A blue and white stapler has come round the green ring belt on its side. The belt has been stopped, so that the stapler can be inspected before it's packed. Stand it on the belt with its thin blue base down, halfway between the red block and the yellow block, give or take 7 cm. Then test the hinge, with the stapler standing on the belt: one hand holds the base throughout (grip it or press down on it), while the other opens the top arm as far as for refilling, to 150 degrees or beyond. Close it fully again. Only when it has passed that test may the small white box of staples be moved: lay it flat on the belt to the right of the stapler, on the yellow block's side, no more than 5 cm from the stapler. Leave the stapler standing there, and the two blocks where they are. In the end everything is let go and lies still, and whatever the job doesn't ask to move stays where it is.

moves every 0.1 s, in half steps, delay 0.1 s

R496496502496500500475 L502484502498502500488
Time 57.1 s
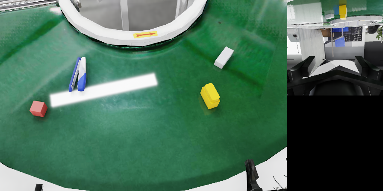C562 R573658297490507599401494490086 L431660285505508600402482507085

R494490504490498501475 L506466502494502502488
R489482509482498503487 L507438511490504499494
R485468515480496504500 L511410519488504497500
R485462517482496505500 L510406521490504495500
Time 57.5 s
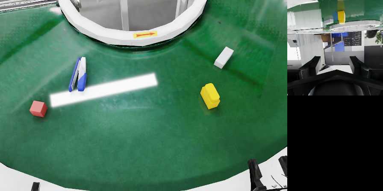C562 R572659298489516598401492490062 L431657286506514599402481508074

R480464523480496504500 L510408529490504495500
R478464526477494506500 L511412535488502495500
R476466526479494506500 L513414537488502493500
R474466530479494506500 L515414545488502493500
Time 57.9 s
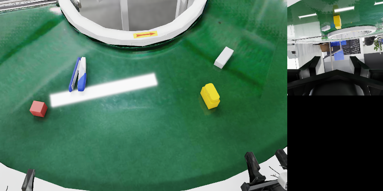C562 R570656301485529594401487488062 L432644291507521597402482511074

R469468534477492508500 L514416551488502493500
R471470536477492508500 L514422551488502495500
R469470538479492508500 L514424557488502495500
R469474540479490508500 L513428561488502495500
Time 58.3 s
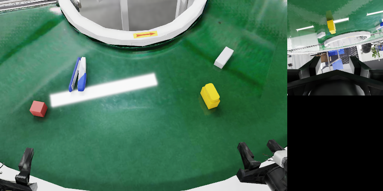C562 R565654306479542588403481486062 L434634299508530595402485513074

R467474540481490509500 L513430561490502495500
R474476530487492507500 L514438557492502495500
R482478523494494506500 L512446551494500496500
R487480515498494504500 L511452545496500496500
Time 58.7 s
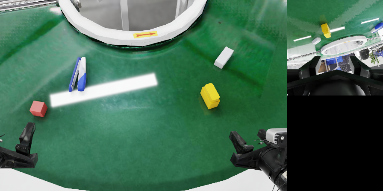C562 R561652311474551582404475485062 L436626309509539592402487515074

R489480511 L509456537498500496500
R491480509500496504500 L510458527500502496500
R493480508 L509464517
R494480504 L507460511502502496500
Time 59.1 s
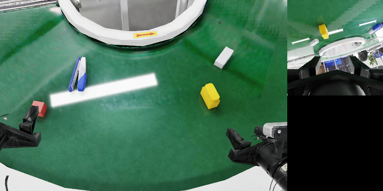C562 R559652312471553580405474483062 L437625317508544589402488515074

R496480502 L507462509
R496482502 L507462511
R496482502 L505464510504500496500
R496480502 L505462510
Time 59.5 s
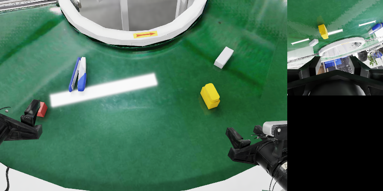C562 R559652313471553580405473483062 L437624320509546588402489515074

R496480502 L506462506504500496500
R496480502 L506462500506500496500
R496482500 L504464494508500497500
R496482500 L505464492508500497500
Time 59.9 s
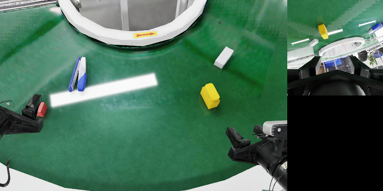C562 R559652313471553580405473483062 L437624322509548587402490515074

R496482500 L505466490508502497500
R496482500 L505466490508502497500
R496482500 L505464490508502499500
R498482500 L503466490508500497500
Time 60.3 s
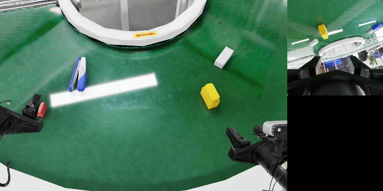C562 R559652313471553580405473483062 L438624322509548587402490515074

R496482500 L503464492508500497500
R498484500 L503464492510500497500
R498486500 L503464492510502499500
R498486500 L503464492510502499500
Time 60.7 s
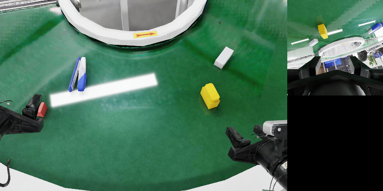C562 R559652313471553580405473483062 L438624322509548587402490515074

R498486500 L503464492508500499500
R498486500 L503464492508500497500
R498486502 L503464492508500497500
R498486500 L505466490510502497500
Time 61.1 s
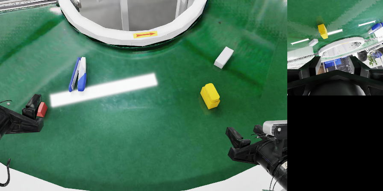C562 R559651313471553580405473483062 L437624322508548587402489515074

R500488500 L505466490510502497500
R500492500 L505466490508500497500
R500492500 L503466490508500497500
R498492500 L503466490510500497500
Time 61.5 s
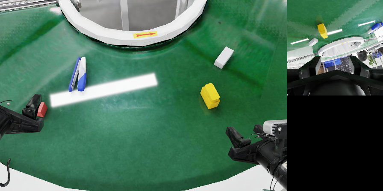C562 R559651313471553580405473483062 L438624322509548587402490515074

R500492500 L503464490510502497500
R500492500 L503466490508502497500
R500492502 L503466490510500497500
R500492502 L505466490510500497500
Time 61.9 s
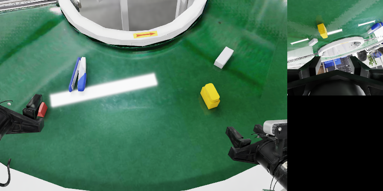C562 R559651313471553580405473483062 L438624322509548587402490516074

R500492500 L503466490508500497500
R500490500 L503466490508500497500
R500492500 L503466490510502497500
R493492510498498502500 L506462504506502496500
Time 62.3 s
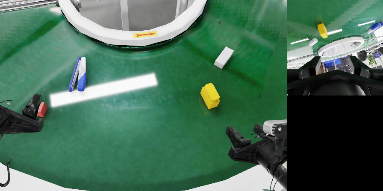C562 R559651313471552580405473483062 L438624322509548587402490515074

R487490517494496504500 L507458517
R471490534485492509500 L513456543500500496500
R460492545481488513500 L515456561496500496500
R463492537483488511500 L512458553496500496500
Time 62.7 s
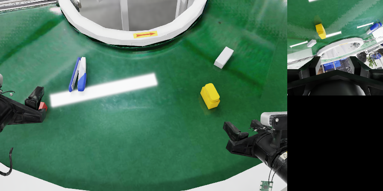C562 R556651317468556576406470482062 L439623328509551586402491516074

R461494539483488513500 L514462553496500496500
R459496541483486513500 L516464557496500496500
R459496539485486513500 L516462553496500496500
R468494526489488511500 L517464545498500496500
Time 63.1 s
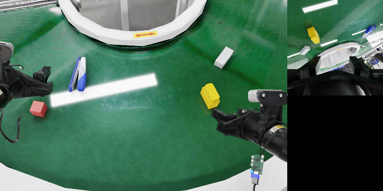C562 R551652325461562567409463481062 L440624341509558581402492516074

R477492512493492510500 L514464533500500496500
R482490505495494508500 L512460525502500496500
R484490501495494508500 L511458517
R484488499497494508500 L511452509506500496500
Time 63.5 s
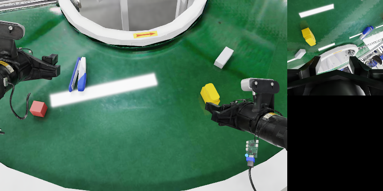C562 R548653329457564563411460481062 L442627350509563577402494516074

R484486495498494506500 L510448499508500497500
R488486493500496506500 L508446495508500497500
R491486491500496506500 L507446492508500497500
R491486489500496504500 L507444492508500497500
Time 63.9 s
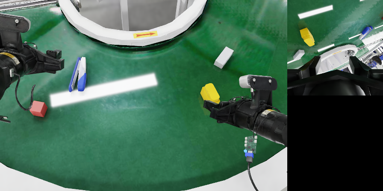C562 R547653330456565562411458480062 L443629354508565575401494516074

R491486489500496504500 L507446492510500497500
R491486487500496504500 L507444492510500497500
R491486487500496504500 L505440486510500497500
R491486487500496504500 L505436482512500495500
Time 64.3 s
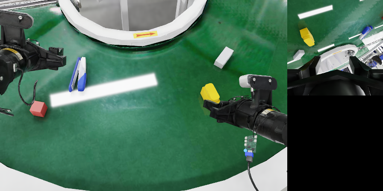C562 R547653330456565562411458481062 L443631357508567574401494516074

R491486487500494504500 L504436476512500495500
R491486487500494504500 L504436476514500497500
R491488487500494504500 L504436476514500497500
R491486489 L504434476512500495500
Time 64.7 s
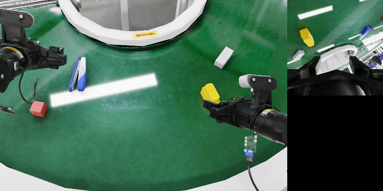C562 R547653330456565562411458480062 L443631357508567574401494516074

R493486489 L504436476512500495500
R493486489 L504436476514502497500
R493486487 L504436476514500497500
R491486487 L504436476514500497500
